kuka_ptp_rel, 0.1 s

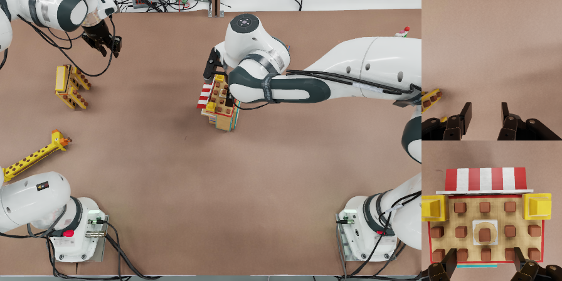R joints 47 18 3 -108 0 128 -25, 406 -47 183, 1 1 -100, 97 -26 0, 78. L joints 22 14 -36 -113 11 124 -8, 582 418 203, -1 0 -100, -19 -98 0, 44. Camera -89 23 1038, 35 1 -94, 0 -100 -1

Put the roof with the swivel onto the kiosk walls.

R: PTP_REL {A1 0.00, A2 -0.17, A3 0.00, A4 -0.01, A5 -0.01, A6 -0.09, A7 0.00}
R: GRIP(89.1)
L: GRIP(42.9)
